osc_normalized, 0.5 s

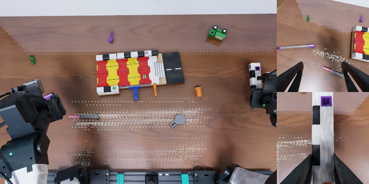R 324 -412 81, 65 -12 -75, -5 -99 11, 33. L 245 337 213, 69 25 -68, 33 -94 -1, 68. Camera 54 30 794, 35 2 -93, 0 -100 -2

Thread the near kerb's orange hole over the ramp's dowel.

[0.237, 0.242, 0.096, -0.145, -0.157, 0.371, 1.00, 0.000, 0.000, 0.000, 0.000, 0.000, 0.000, -0.48]
